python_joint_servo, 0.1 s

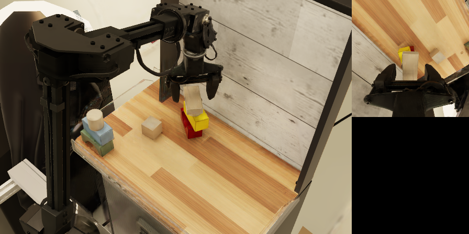R joints 10 15 7 0 68 -40, 343 62 116, 1 -1 -100, -76 65 -1, 52. Camera -99 -299 677, 50 45 -74, 67 -74 0
arm.servo_j([0.177, 0.262, 0.114, 0.007, 1.181, -0.695])
arm.gripper.move(0.052)

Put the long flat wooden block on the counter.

arm.servo_j([0.175, 0.284, 0.130, 0.010, 1.156, -0.698])
arm.gripper.move(0.012)
